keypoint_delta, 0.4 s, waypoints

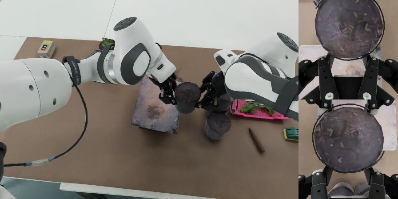R 174 658 432, -46 88 10, 18 -1 98, 57. L 93 663 448, 46 88 -9, -19 -1 -98, 56. Camera 864, -1 84 55, 100 1 0

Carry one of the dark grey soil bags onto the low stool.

R423492530494496504493498495 L455490521505497498506496507
